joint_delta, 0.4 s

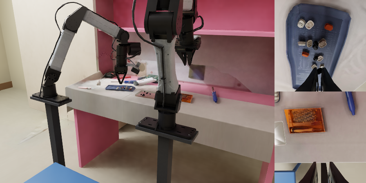R joints 6 69 71 -73 2 5, 247 -290 197, 32 -1 -95, 0 -100 1, 18. L joints -37 116 87 -64 0 23, 292 88 47, -4 3 -100, -87 -50 2, 8. Camera -660 -584 373, 81 49 -31, 51 -86 0

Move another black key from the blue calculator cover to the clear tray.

R500500500500500500499 L502486555456493500492
